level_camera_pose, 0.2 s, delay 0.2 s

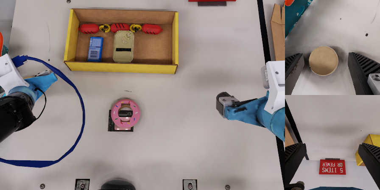R 237 548 149, -3 85 53, -100 0 -6, 95. L -323 669 221, -29 81 52, 87 0 49, 71. Camera 834, -1 96 27, 100 1 0
R559637287497585553400500494095 L419667305471581552587500549071

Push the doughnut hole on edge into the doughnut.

R559636288496584554400500494096 L419667305471581552587499550030
